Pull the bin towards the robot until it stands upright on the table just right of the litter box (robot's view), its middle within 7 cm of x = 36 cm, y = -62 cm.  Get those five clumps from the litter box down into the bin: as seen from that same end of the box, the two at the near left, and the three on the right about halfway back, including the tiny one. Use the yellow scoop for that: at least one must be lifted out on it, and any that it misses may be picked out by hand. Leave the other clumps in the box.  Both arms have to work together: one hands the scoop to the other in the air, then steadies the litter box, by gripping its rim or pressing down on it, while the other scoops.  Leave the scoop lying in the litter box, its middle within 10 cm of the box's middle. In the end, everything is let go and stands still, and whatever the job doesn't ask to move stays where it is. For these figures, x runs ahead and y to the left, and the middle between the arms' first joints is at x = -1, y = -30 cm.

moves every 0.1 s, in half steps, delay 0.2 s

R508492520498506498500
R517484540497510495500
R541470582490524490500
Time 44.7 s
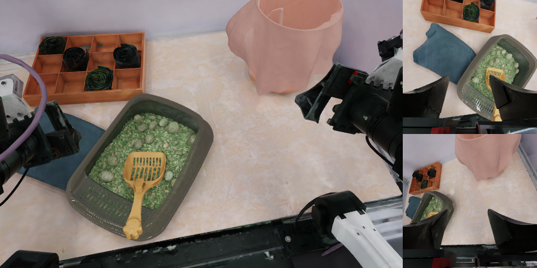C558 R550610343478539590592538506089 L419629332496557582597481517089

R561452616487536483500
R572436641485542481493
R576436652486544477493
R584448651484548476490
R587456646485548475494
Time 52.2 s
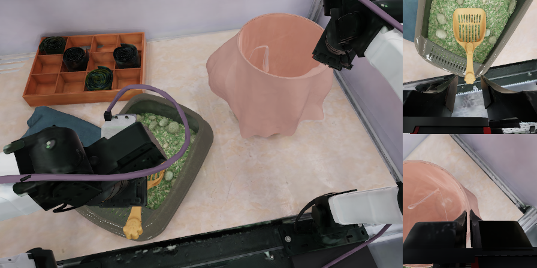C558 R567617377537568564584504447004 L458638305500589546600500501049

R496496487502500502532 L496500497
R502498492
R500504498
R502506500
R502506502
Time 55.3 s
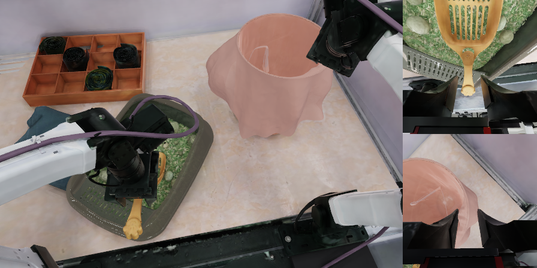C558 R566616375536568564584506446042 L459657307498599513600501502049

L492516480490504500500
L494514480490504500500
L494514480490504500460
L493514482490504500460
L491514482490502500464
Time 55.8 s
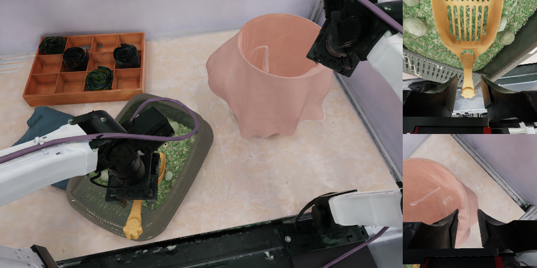C558 R566616375536568564584506446042 L459659307499599513600501501043

L493514482490502500481
L495512483492502500481
L495512483492502500481
L495512483492500500490
L495512485492500500490
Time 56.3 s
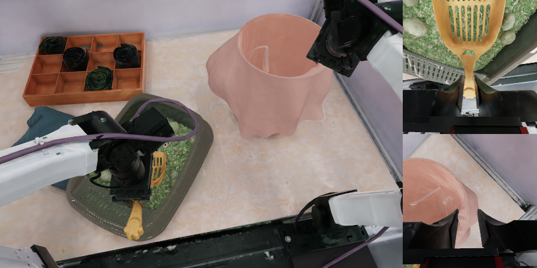C558 R566616375536568564584506446042 L459659307499599512600501500021

L495512485492500500490
L495512483492500500490
L495512485492500500490
L495512483492500500490
L495512483492500500490
L495512485492500500490
R502486472491502496500 L481496472487500506490
R505474446483506493500 L469482459481498513490
R487436430491504494500 L467438463481490515490
R467400430506500499500 L465394469482482517490
R435412418525488507500 L486370511496458511490
R417440406538480516500 L506370552509438506490
R408472386541472518500 L510414573513422507490
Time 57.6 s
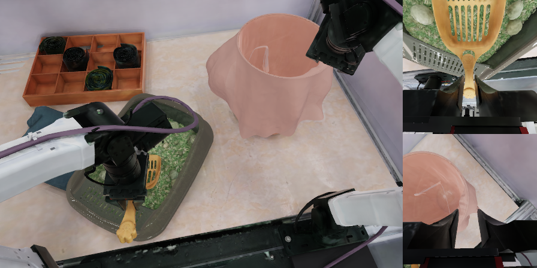C558 R561608368535568564585504448042 L457651305495600507600505502021

R413490383543472521500 L506452583515414509490
R391500391538470532500 L500476580512412511490
R371506401534468543500 L500478582512412511490
R346514404520468571500 L501474578513422509490
R332516403507470597500 L500474571513432507490
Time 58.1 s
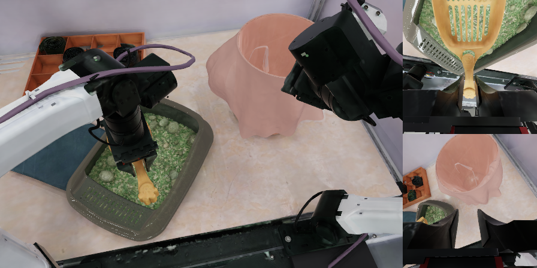C558 R536602345500551586594529482042 L462639320491599511590503543021

R339508415492476623506 L497478555511450506490
R345492426482478641506 L496480542509462504490
R365472439476480650508 L493482525507474505490
R372460438473476656500 L489484514505482505490
R387454435474470652506 L484484507505488505490
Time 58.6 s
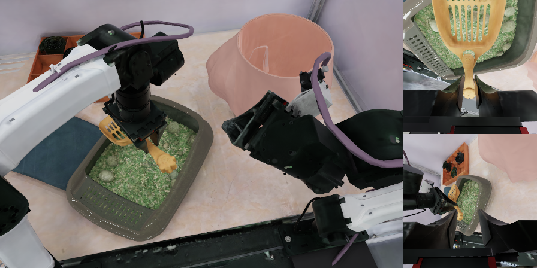C558 R508613327456537582568573503048 L465637332486598512572501570021

R396460430474466650500 L485484503503492505490
R405498436480466620500 L485484503503494505490
R409534445485466595500 L485484503503494505490
R421574468490474549500 L487486504503494505490
R434602491496482511500 L489492504503496505490
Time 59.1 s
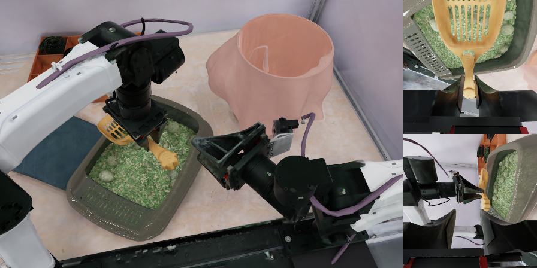C558 R492618320433510574513599499054 L465637333485598512569501573021

R460558498496486507500 L494496501
R476484499496490518500
R484438491496490530500
R488454489498492520500
R489474492498492512500
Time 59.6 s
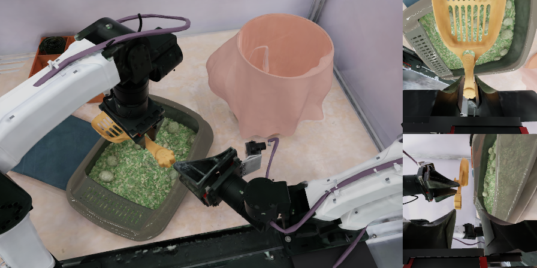C558 R483638319429511570512599497054 L463635333482598513567502574021

R489480492498494508500
R491484492499494506500
R493486496499496506500
R494488499
R496490499
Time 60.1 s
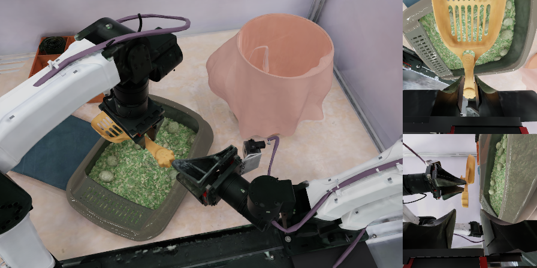C558 R482634318427508568507600497054 L463635333482598513567502574021

R498494502
R498496502
R498496502
R498496502
hold
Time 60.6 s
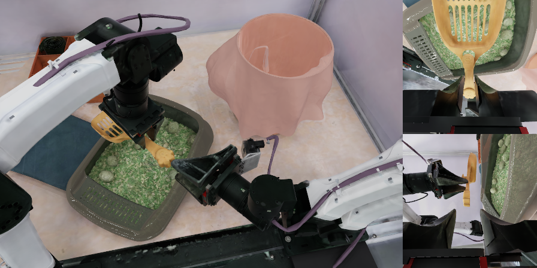C558 R482634318426507567506600496054 L463635333482598513567502574021

hold
hold
hold
R489500502500498500500
R479496502498494502500
R465494511498492502500
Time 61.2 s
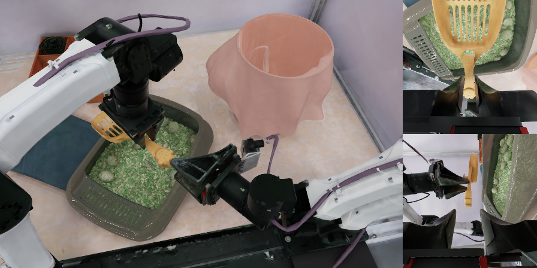C558 R482633318426506567505600496054 L463635333482598513567502574021

R458490518497492504500
R456494526499494504500
R456500528500496502500
R467502522
R476500518500498500500
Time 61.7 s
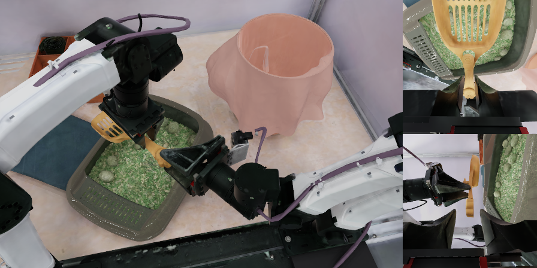C558 R475633323426507567505600495054 L463635333482598513567502574021

R488498508
R493498503
hold
R498502498
R498502498500500498460
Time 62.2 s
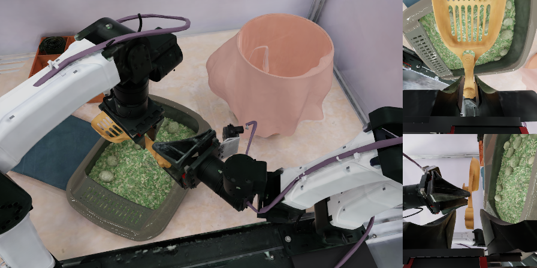C558 R472633327426507567505600494054 L463635333482598513567502574021

R498500498500500498460
R498500498500500498460
R499496496500498502484
R499496496500498502485
R499496496500498502485
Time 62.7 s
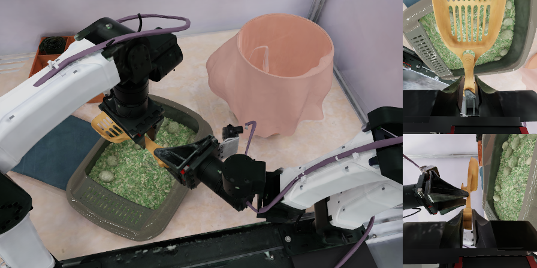C558 R472634327426508567506600494016 L463635333482598513567502574021

R498496498500500502485
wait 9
L497500495498500500527
L494500491496500501527
L492474498504500501525
R502504498 L492448509510502500500
R506530499498500487490 L468428498528512512500
R509550498498500479490 L442420484542520525500
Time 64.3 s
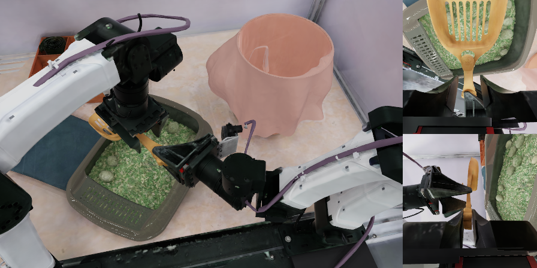C558 R471632327426507567504600494016 L464634333483598513567501574046

R532584484491498455490 L412458450554530537487
R555612468483496433490 L402488430560538545487
R589596442473490421490 L403542422559540542474
R615570423467486418490 L416570432558538536482
R604532419463484427490 L435600448547532528478
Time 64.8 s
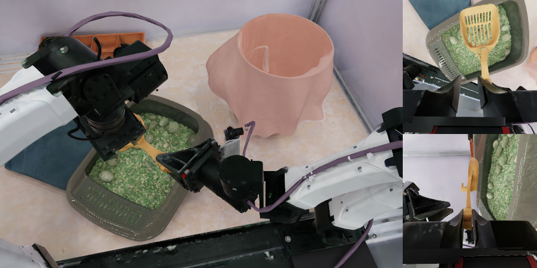C558 R474638324426519565517598490016 L452627322476589538578495562032

R591514412458480433490 L452610456538528524489
R556516425457480438490 L477598481526516513487
R524518442456482444490 L493586496515508509500
R497542473465492452490 L500558512509500504500
R483564495473496460490 L498544512507498504500
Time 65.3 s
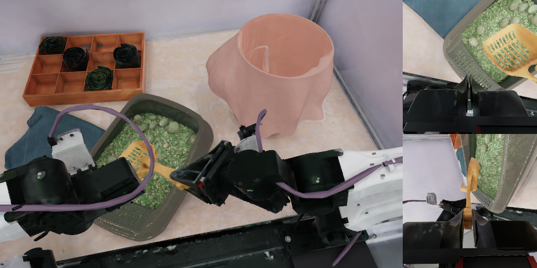C558 R482629311425545549538589476016 L439647306475577559591499541000

R492576511486502469490 L496530511507498505500
R499562516492504480490 L494524511507498507500
R513558507498500481490 L494520511507498507500
R518564502498500479490 L494520509507496507500
R520564500498498477490 L495524507507496505500
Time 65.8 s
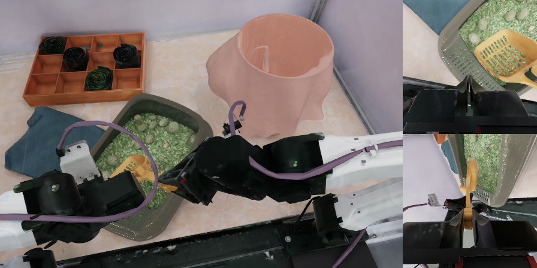C558 R476631310431559542548581465016 L439655306475576559592498540000

R524562501498498477490 L495526505507496505500
R525562499498498477490 L495530503507496505500
R527562499498498477490 L500530502507498505500
R527562497498498477490 L499538496505498507500
R527562497498498477490 L498546491501498506500
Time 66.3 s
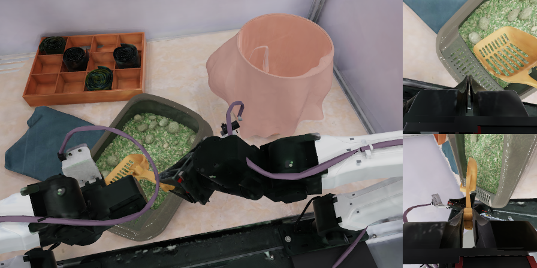C558 R475632311431558543547581465016 L439657306475575561591497541000

R527560497498498477490 L493552484496498507500
R527558497498496477490 L489556482492498509500
R519536498499498484490 L488556477488498510500
R504496501 L486554477484498509500
R504496501 L487552473482498509500
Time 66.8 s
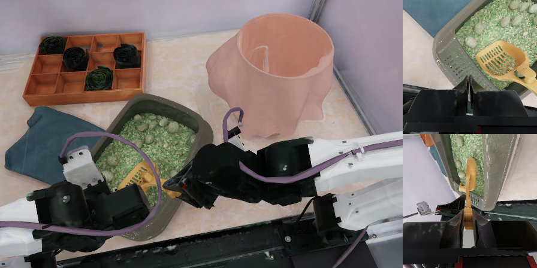C558 R478640310436565541554576464016 L441657308475570567591493541000

R502496500 L487552473480498508500
R502496500 L487552471480498508500
R502494500 L487552471480498508500
R502494500 L485552471480498508500
R500496502 L485554471480498508500
R500496502 L485554471480500508500
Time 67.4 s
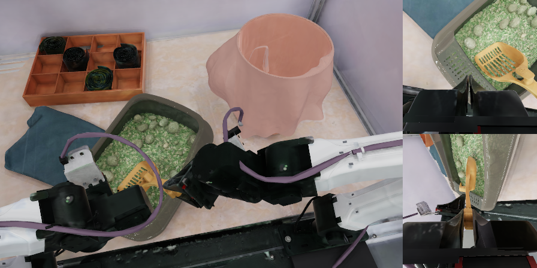C558 R478640310436565541555576464016 L441657309475568568591493541000

R498496502 L485552471480500508500
R498496502 L485552471480500508500
L485552471480500508500
L485552471480500508500
L485552471480500508500
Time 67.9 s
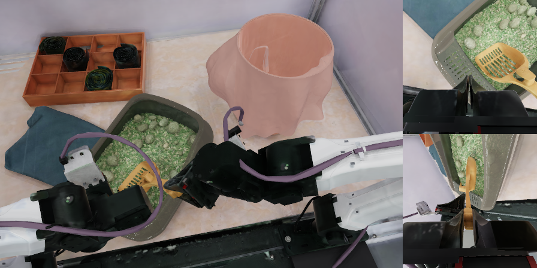C558 R478639310437566541555575464016 L441657309475568568591493541000

L485552471480500508500
R498498502 L485552471480500508500
L485552471480500508500
R498504502 L485552471480500508500
R500510502 L485552471478500508500
R500510502 L485552471478500508500
R500510502 L485552471478500508500
R500510502 L488552469478500508500
R500510502 L488552469478500508500
R500510502 L488552469478500508500
R500508500 L488552469478500508500
R502508500 L486552469478500508500
R502508500 L486552469478500508500
R502506500 L486554469478500508500
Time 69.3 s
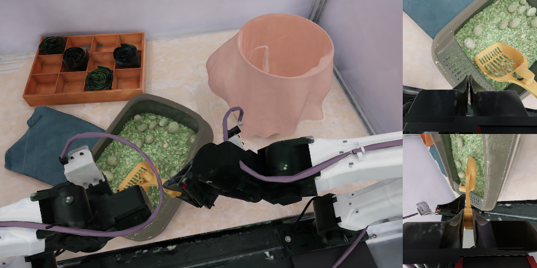C558 R478639310436565541555576464016 L441657309475568569591493541000

R504506499 L486552469478500508500
R504506499 L486552469478500508500
R504506499 L488552469478500508500
R504506499 L488552469478500508500
R504504499 L486552469478500508500
R504504499 L486554469478500508500
R504504499 L486554469478500508500
R504504499 L486552469478500508500
R502504500 L488552469478500508500
L488552469478500508500
L486552469478500508500
L486554469478500508500
L486554469478500508500
L488552469478500508500
L488552469478500508500
L488552469478500508500
R493500503 L486554469478500508500
R483498503502500502490 L486552469478500508500
R468496508 L486552469478500508500
R455488511 L488552469478500508500
R448486516499498504490 L486552469478500508500
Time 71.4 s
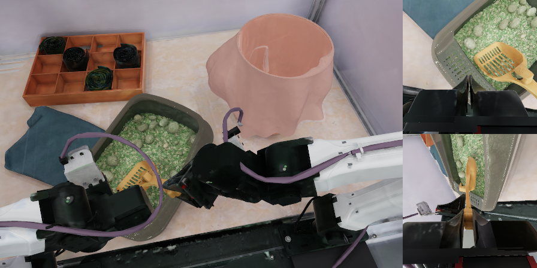C558 R477640310436565541554576464016 L441657309475568569591493541000

R446484518 L486552469478500508500
R448486516497490504490 L486552469478500508500
R451490511498486502490 L486552469478500508500
R455490513498478502490 L486552469478500508500
R456488518498472502490 L486552469478500508500
